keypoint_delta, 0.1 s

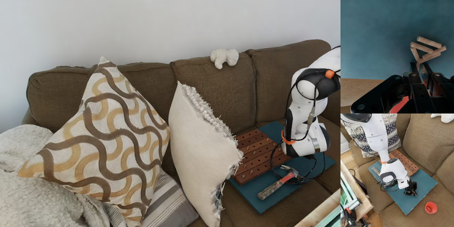R 778 819 842, 46 82 35, -59 -1 81, 13. Camera 880, 3 60 80, 100 -5 0

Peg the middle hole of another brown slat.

R489499495496500502501500495
